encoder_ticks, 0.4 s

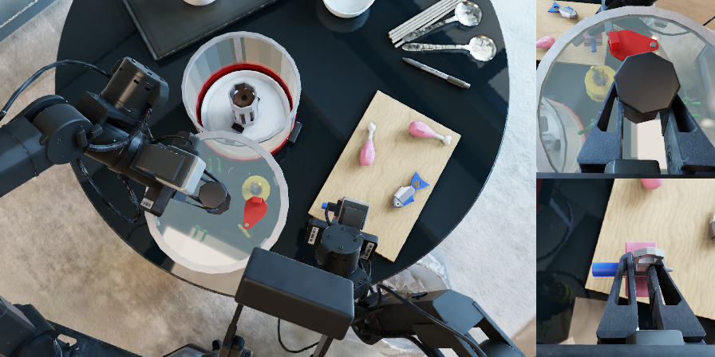R joints 51 109 -42 -52 -48 8, 365 -83 88, 76 3 -65, 7 -100 3, 9. L joints -23 81 -82 47 -42 69, 291 118 292, -8 -82 -57, -100 9 1, 26. Camera 239 19 960, 15 6 -99, 34 -94 0
2625,3294,1573,1451,1502,2141,9,1785,2972,1110,2581,1567,2837,26

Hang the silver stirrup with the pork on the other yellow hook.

2682,3228,1706,1300,1615,2004,4,1786,2970,1112,2576,1567,2839,0
